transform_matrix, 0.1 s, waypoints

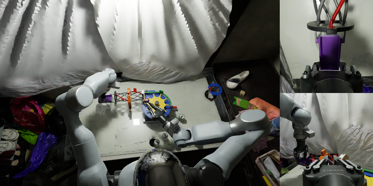R 436 -31 271, 83 54 -15, 52 -84 -16, 15. L 558 295 131, 1 33 -94, -100 2 0, 54. Camera 14 46 1230, 46 -3 -89, -8 -100 0
right matrix: 0.208 0.523 0.827 0.436 -0.054 -0.838 0.544 -0.031 0.977 -0.158 -0.146 0.271; gripper: 0.015
left matrix: -0.014 -1.000 0.006 0.558 -0.943 0.015 0.333 0.295 -0.333 -0.001 -0.943 0.131; gripper: 0.054

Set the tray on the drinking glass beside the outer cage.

right matrix: 0.214 0.528 0.822 0.437 -0.048 -0.835 0.549 -0.031 0.976 -0.157 -0.153 0.271
left matrix: -0.015 -1.000 0.006 0.557 -0.944 0.016 0.331 0.290 -0.331 0.000 -0.944 0.129; gripper: 0.013
